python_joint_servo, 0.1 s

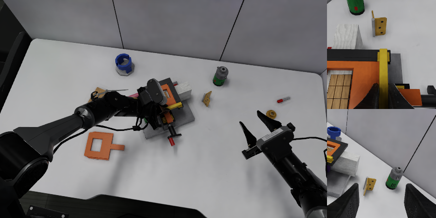R joints -15 85 -33 -71 -51 26, 369 -246 226, 80 54 -27, 60 -76 25, 48. L joints -28 115 -73 -65 25 86, 410 1 117, 35 -62 -70, -85 -52 3, 9. Camera 101 -46 870, 38 6 -92, 16 -99 0
right.servo_j([-0.255, 1.485, -0.583, -1.237, -0.897, 0.458])
right.gripper.move(0.048)
left.servo_j([-0.491, 2.000, -1.276, -1.138, 0.433, 1.499])
left.gripper.move(0.009)

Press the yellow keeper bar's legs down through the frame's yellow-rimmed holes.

right.servo_j([-0.280, 1.581, -0.637, -1.192, -0.864, 0.452])
left.gripper.move(0.000)
